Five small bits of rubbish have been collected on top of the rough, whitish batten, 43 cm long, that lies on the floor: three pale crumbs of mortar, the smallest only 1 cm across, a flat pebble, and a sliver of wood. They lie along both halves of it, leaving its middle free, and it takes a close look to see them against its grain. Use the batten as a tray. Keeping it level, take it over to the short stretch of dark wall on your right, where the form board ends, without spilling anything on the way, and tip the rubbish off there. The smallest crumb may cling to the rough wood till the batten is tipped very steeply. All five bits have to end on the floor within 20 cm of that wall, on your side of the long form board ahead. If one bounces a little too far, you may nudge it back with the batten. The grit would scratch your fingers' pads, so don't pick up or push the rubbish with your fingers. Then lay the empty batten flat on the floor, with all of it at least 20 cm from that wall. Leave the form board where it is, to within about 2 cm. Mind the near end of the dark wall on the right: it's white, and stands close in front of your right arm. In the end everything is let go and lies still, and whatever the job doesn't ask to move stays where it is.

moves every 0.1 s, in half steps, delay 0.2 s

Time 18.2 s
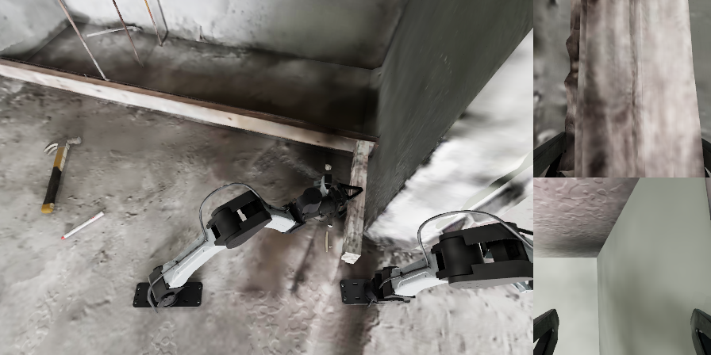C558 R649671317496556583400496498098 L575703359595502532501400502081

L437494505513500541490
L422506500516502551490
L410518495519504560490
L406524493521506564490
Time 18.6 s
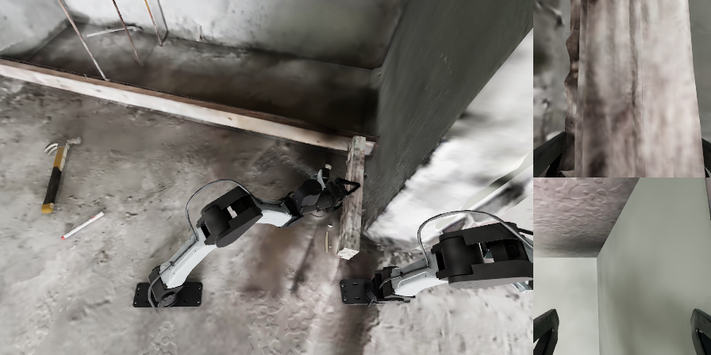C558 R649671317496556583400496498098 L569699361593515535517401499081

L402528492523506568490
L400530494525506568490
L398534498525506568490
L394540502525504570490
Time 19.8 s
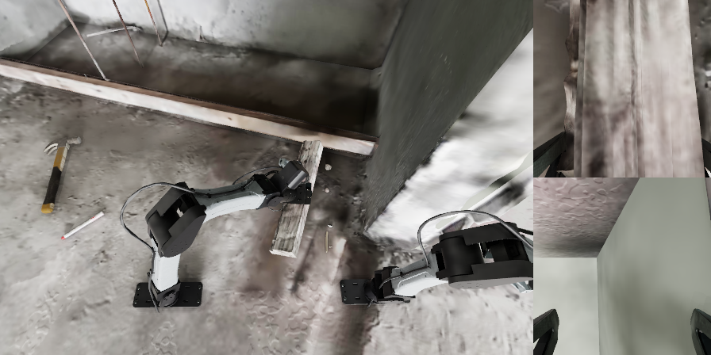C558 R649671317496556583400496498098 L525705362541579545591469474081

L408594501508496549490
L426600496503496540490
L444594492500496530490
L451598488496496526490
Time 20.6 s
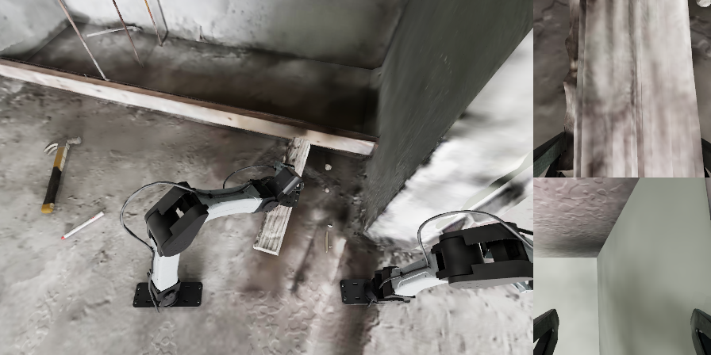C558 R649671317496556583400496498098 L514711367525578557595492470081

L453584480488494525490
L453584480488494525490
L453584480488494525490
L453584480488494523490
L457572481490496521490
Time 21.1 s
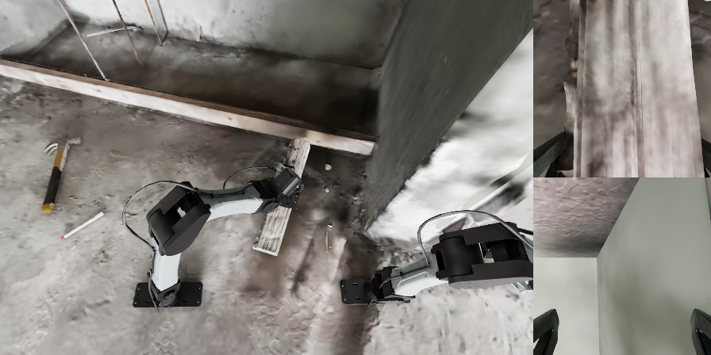C558 R649671317496556583400496498098 L514713367524579557595493470081

L471546486493496513490
L488514497498498506490
L496502500
hold
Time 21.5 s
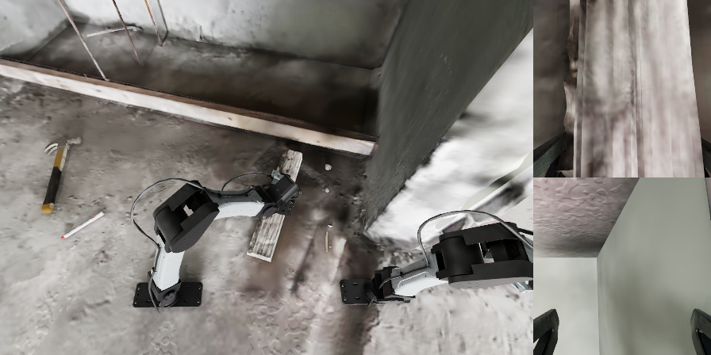C558 R649671317496556583400496498098 L509723364515583553596501471081

hold
hold
L498500500500498500519
L498500500500498500519
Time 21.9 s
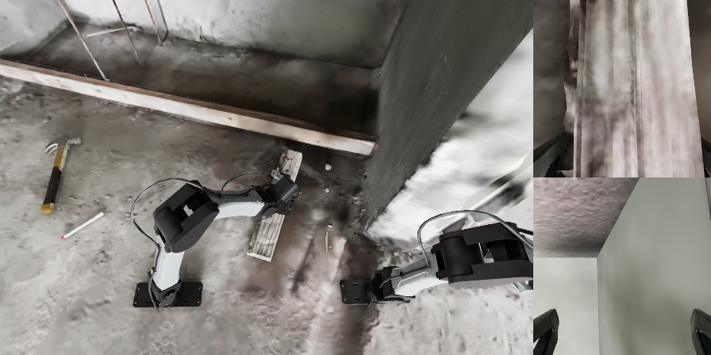C558 R649671317496556583400496498098 L508723364515583553596501471081

L498500500500500500516
L502502496
L504504494
L504504494
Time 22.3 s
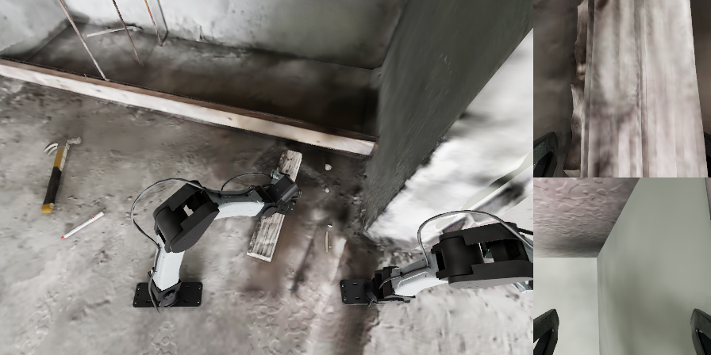C558 R649671317496556583400496498098 L508722365513583555596503473098

L504492494
L504482494
L506452494
L510418499
L530368500503502490500
L542334501507500487500
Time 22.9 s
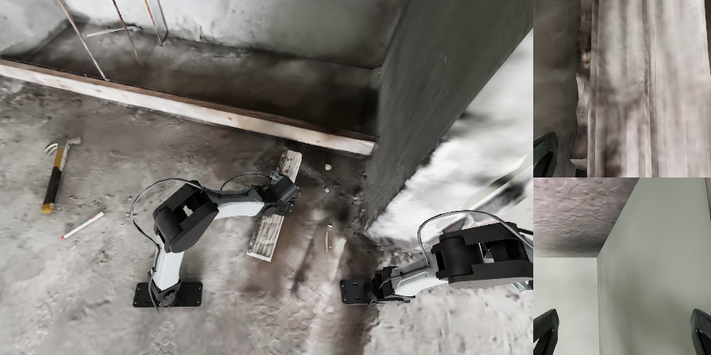C558 R649671317496556583400496498098 L506722363510585551596505472098

L565320493509500485500
L578322480507500487500
L589338465507502488500
L593354463507500488500
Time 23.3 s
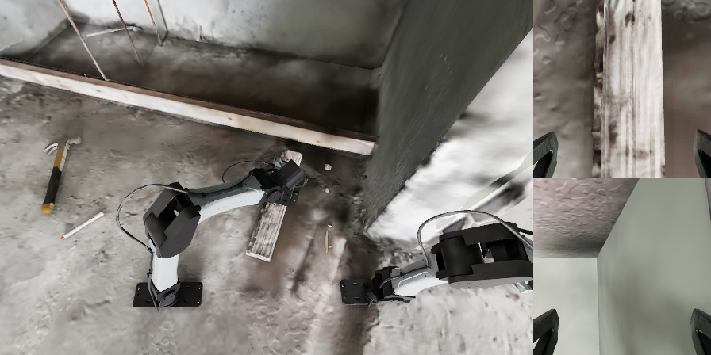C558 R649671317496556583400496498098 L509701362509586550596506473098

L585398466502498494500
L577432470
L558460478
L545472485
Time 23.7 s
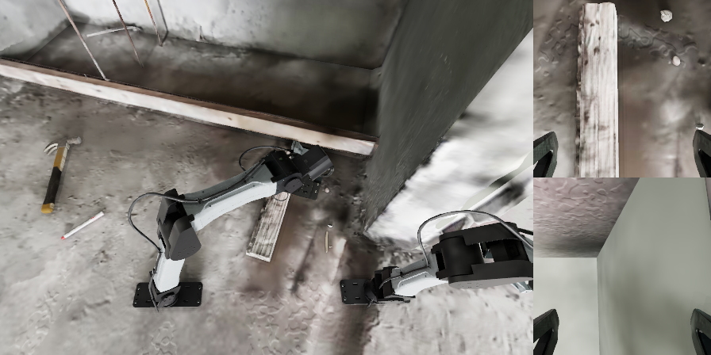C558 R649671317496556583400496498098 L521676356513585550596503471098

L527484490
L518494495
L512502495
L512504495
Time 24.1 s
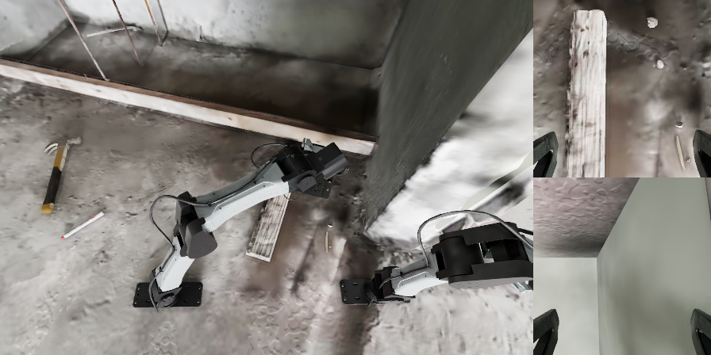C558 R649671317496556583400496498098 L527671354513585551596501473098

L513504493
L513504493
L510504495
L506502496
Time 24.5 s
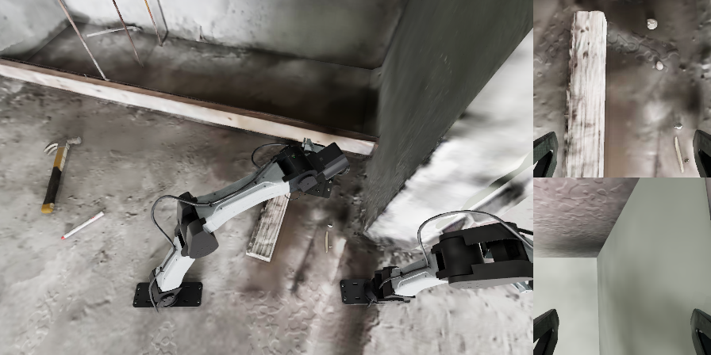C558 R649671317496556583400496498098 L527671354513585551596501473098

hold
hold
hold
hold
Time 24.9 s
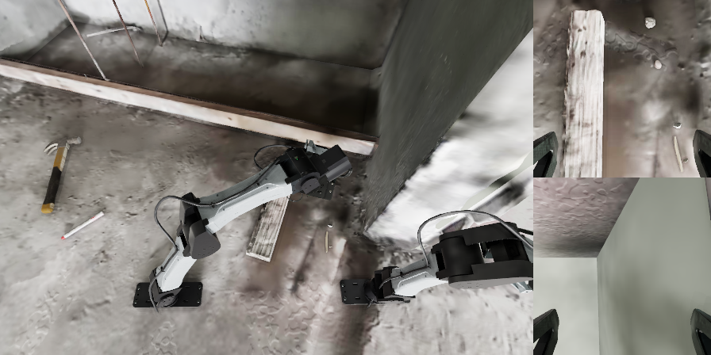C558 R649671317496556583400496498098 L528672353513585551596502473098

hold
hold
hold
hold
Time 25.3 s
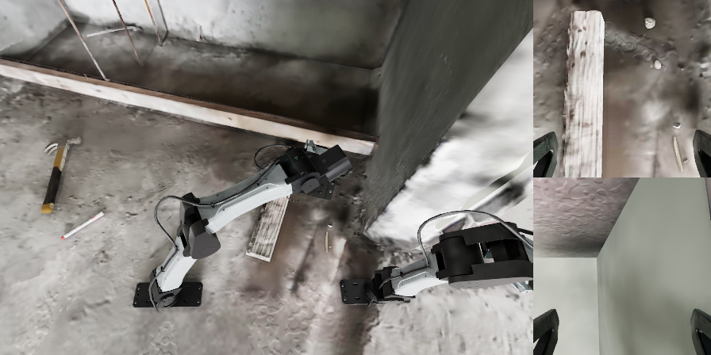C558 R649671317496556583400496498098 L528672353513585552596502473098

hold
hold
hold
hold
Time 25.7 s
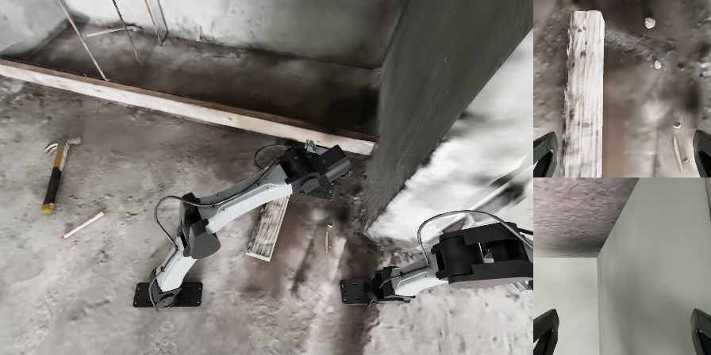C558 R649671317496556583400496498098 L528672353513585552596502473098

hold
hold
hold
hold
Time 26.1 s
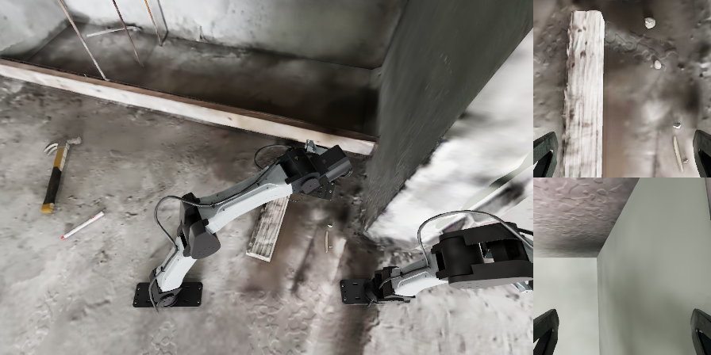C558 R649671317496556583400496498098 L528672353513585552596502473098

done
